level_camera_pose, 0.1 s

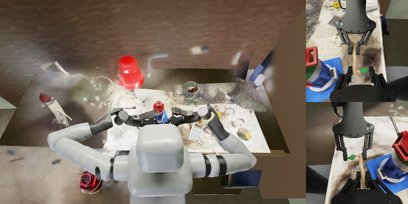R 77 976 422, -82 58 0, 0 0 100, 11. L 27 977 405, 82 57 3, 4 -1 -100, 37. Camera 1135, -1 86 52, 100 1 0
R519744356418558500500500600011 L507744351582557503504499400037

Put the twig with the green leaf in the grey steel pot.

R519744355418558499500500600000 L507744352582557503504499400050
